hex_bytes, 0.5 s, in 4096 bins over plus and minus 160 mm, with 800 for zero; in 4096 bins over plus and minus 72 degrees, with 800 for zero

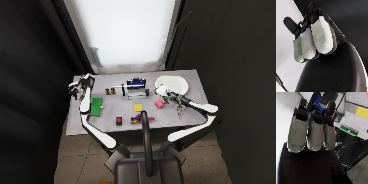R 202 1122 587, -37 92 -14, 51 7 -86, 83, tips 30 125 74, 33 19 84, 25 72 2, 41 69 -11, 56 66 -23. L -486 1054 536, 10 90 -43, -90 27 34, 35, tips 28 -104 74, 31 -47 81, 11 -76 7, 25 -76 -5, 40 -76 -18. Camera 1219, 1 87 50, 100 -1 0

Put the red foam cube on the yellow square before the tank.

80B8A986478A8257970AA7FE80D7FE80080080080080080080080080080080080080080080080080080091B800800800800800800800800800800800800800800800
